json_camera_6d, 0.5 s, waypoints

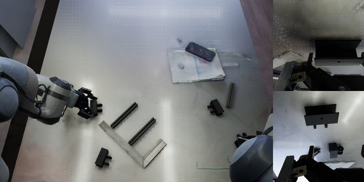R 473 188 1051, -18 -3 98, -97 17 -17, 88. L -197 81 1224, 64 34 69, -10 -85 52, 88. Camera 1105, 0 -52 -85
{"right": {"position": [0.473, 0.188, 1.051], "rotation": [0.163, 0.985, 0.062, -0.970, 0.172, -0.173], "gripper": 0.088}, "left": {"position": [-0.197, 0.081, 1.224], "rotation": [-0.760, 0.404, 0.509, -0.102, -0.847, 0.521], "gripper": 0.088}}

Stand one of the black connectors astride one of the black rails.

{"right": {"position": [0.493, 0.217, 1.098], "rotation": [0.225, 0.974, 0.024, -0.964, 0.227, -0.138], "gripper": 0.088}, "left": {"position": [-0.198, 0.082, 1.222], "rotation": [-0.761, 0.405, 0.507, -0.102, -0.846, 0.523], "gripper": 0.088}}
